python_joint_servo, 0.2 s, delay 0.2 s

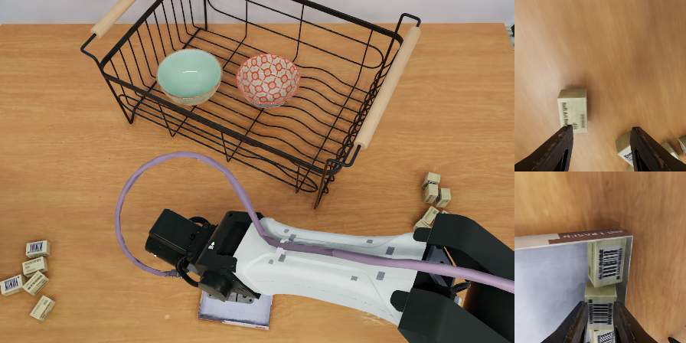R joints 63 114 76 -43 22 -21, 233 17 31, 39 -4 -92, 91 -12 39, 19. L joints 36 77 41 -48 4 -35, 180 424 43, 10 1 -100, 94 -33 9, 42. Camera 0 -9 721, 49 0 -87, 0 -100 0
right.servo_j([1.108, 1.990, 1.326, -0.756, 0.379, -0.367])
right.gripper.move(0.019)
left.servo_j([0.634, 1.352, 0.710, -0.842, 0.062, -0.608])
left.gripper.move(0.042)

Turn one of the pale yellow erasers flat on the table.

right.gripper.move(0.012)
left.servo_j([0.630, 1.350, 0.727, -0.844, 0.005, -0.618])
left.gripper.move(0.041)
